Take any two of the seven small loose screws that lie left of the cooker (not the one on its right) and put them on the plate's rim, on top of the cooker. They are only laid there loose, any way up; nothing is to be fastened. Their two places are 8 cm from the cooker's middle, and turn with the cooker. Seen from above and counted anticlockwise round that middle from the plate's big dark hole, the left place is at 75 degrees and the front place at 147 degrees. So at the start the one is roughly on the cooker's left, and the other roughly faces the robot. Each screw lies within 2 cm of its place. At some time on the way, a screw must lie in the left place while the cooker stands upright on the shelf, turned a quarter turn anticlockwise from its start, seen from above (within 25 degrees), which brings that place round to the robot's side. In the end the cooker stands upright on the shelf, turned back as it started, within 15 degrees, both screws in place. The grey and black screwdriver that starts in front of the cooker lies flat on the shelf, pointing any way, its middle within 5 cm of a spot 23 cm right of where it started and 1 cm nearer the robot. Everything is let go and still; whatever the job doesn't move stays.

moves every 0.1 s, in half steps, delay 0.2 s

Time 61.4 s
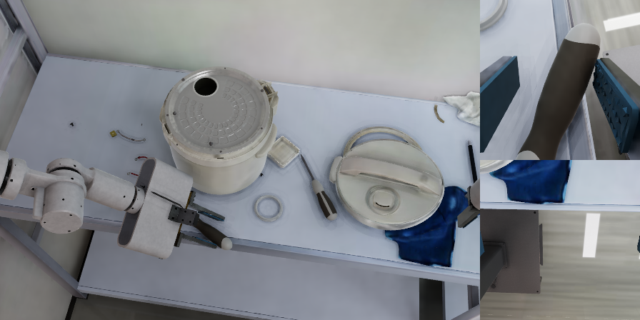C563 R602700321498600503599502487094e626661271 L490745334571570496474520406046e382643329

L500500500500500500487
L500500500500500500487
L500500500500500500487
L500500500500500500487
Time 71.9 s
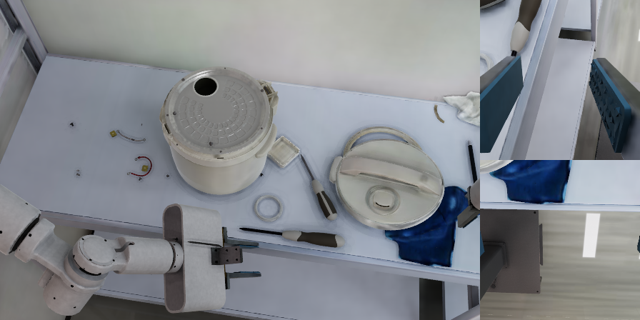C563 R602700321498600503599502487094e626661271 L508730316568571519507520402041e395649326

hold
hold
hold
hold
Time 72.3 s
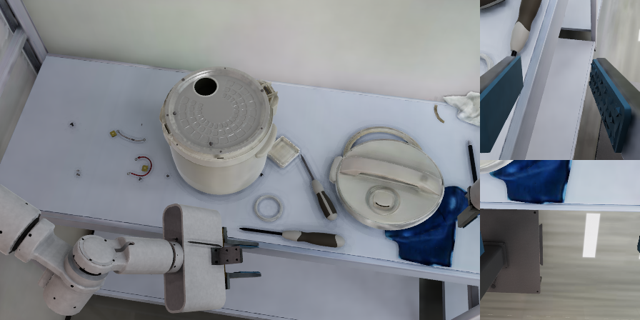C563 R602700321498600503599502487094e626661271 L508730316568571519507520402041e395649326

done
